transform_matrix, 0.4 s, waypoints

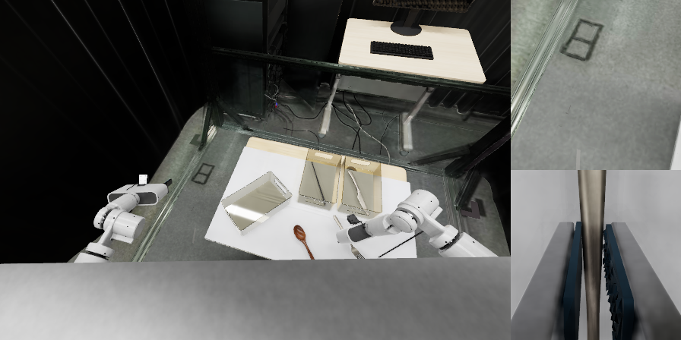R 326 -323 58, 23 8 -97, 32 -95 0, 8. L 523 411 132, 75 0 -67, 1 -100 1, 94. Base. Camera 60 -1 887, 56 2 -83, -1 -100 -3
right matrix: 0.921 0.315 0.227 0.326 0.306 -0.949 0.075 -0.323 0.239 0.000 -0.971 0.058; gripper: 0.008
left matrix: 0.666 0.013 0.745 0.523 0.019 -1.000 0.000 0.411 0.745 0.014 -0.667 0.132; gripper: 0.094
base: 0.000 0.000 0.000

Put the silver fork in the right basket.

right matrix: 0.935 0.276 0.221 0.340 0.269 -0.961 0.062 -0.331 0.230 0.001 -0.973 0.101; gripper: 0.000
left matrix: 0.665 0.014 0.746 0.523 0.021 -1.000 0.000 0.411 0.746 0.016 -0.666 0.132
